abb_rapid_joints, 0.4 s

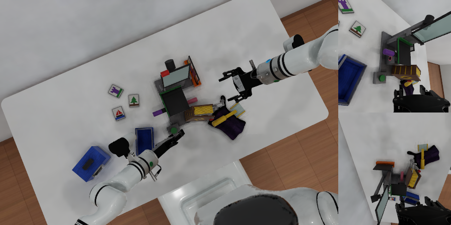R joints 57 42 -142 -96 -53 -53 -61, 345 -159 281, 13 47 -87, -99 1 -14, 57. L joints -28 -75 141 103 92 26 144, 290 37 156, 20 -72 -67, -3 -69 73, 46. Camera 275 76 1087, 10 -6 -99, -44 -90 1
T_ROB_R: MoveAbsJ [57.0,41.7,-142.3,-95.9,-52.9,-53.0,-61.0], vmax, fine, tool0;
T_ROB_R: g_MoveTo 57.4;
T_ROB_L: MoveAbsJ [-27.6,-74.5,141.4,103.0,91.7,26.3,144.5], vmax, fine, tool0;
T_ROB_L: g_MoveTo 45.9;

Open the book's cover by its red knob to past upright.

T_ROB_R: MoveAbsJ [66.3,45.5,-151.5,-101.1,-63.5,-49.6,-42.9], vmax, fine, tool0;
T_ROB_R: g_MoveTo 57.9;
T_ROB_L: MoveAbsJ [-22.0,-75.0,137.6,103.3,81.1,27.3,165.9], vmax, fine, tool0;
T_ROB_L: g_MoveTo 56.5;
